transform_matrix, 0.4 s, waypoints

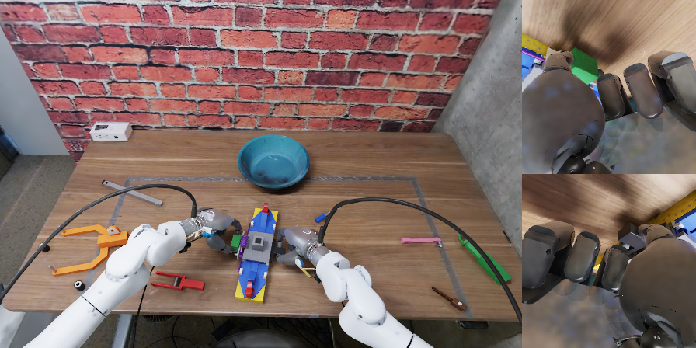R 491 -36 33, 10 46 -88, -99 16 -2, 19, tips -17 -142 245, -16 -170 246, -3 -137 150, 18 -140 143, 34 -151 127. L 512 101 43, -6 -27 -96, 99 -15 -2, 37, tips -47 143 238, -47 190 238, -19 146 142, 0 150 131, 19 159 122. Camera 41 8 890, 66 1 -75, 2 -100 0
right matrix: -0.133 -0.986 0.096 0.491 -0.870 0.163 0.465 -0.036 -0.474 -0.021 -0.880 0.033; gripper: 0.019; thumb: -0.017 -0.142 0.245; index: -0.016 -0.170 0.246; middle: -0.003 -0.137 0.150; ring: 0.018 -0.140 0.143; little: 0.034 -0.151 0.127
left matrix: 0.135 0.989 -0.055 0.512 0.952 -0.145 -0.268 0.101 -0.273 -0.016 -0.962 0.043; gripper: 0.037; thumb: -0.047 0.143 0.238; index: -0.047 0.190 0.238; middle: -0.019 0.146 0.142; ring: 0.000 0.150 0.131; little: 0.019 0.159 0.122

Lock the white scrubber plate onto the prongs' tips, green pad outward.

right matrix: -0.134 -0.986 0.096 0.490 -0.871 0.164 0.464 -0.036 -0.473 -0.021 -0.881 0.032; gripper: 0.000; thumb: -0.017 -0.141 0.245; index: -0.016 -0.169 0.246
left matrix: 0.132 0.990 -0.055 0.513 0.953 -0.142 -0.268 0.103 -0.273 -0.017 -0.962 0.037; gripper: 0.000
